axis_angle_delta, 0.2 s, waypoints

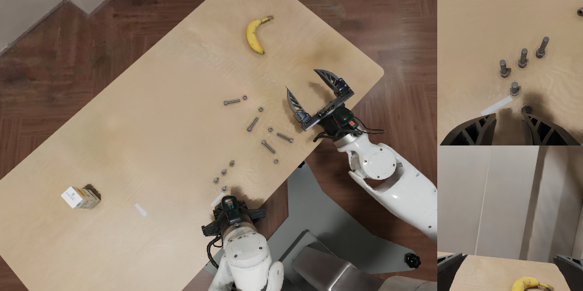R 504 -234 182, 99 -9 11, -10 -98 16, 79. L 422 108 97, 45 -22 -87, -44 -90 0, 21. Camera 409 138 892, 17 -15 -97, -69 -73 -1

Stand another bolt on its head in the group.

right gripper: 7.9
left position: -0.2 5.7 3.0; rotation: 0.00 -0.92 0.39 0.7; gripper: 2.1
